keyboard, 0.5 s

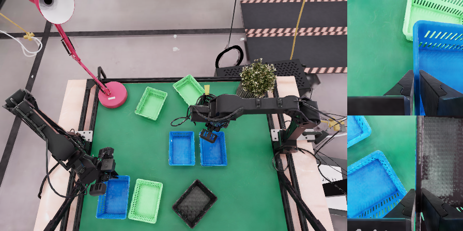R 142 862 337, 0 97 24, 46 -21 86, 5. L -258 886 122, 52 83 -19, -2 -21 -98, 5. Camera 1005, -3 92 40, 100 3 0

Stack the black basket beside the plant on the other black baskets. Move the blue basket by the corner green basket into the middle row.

R> a2 s28 q6 x5 L> d9 r1 w16 x5
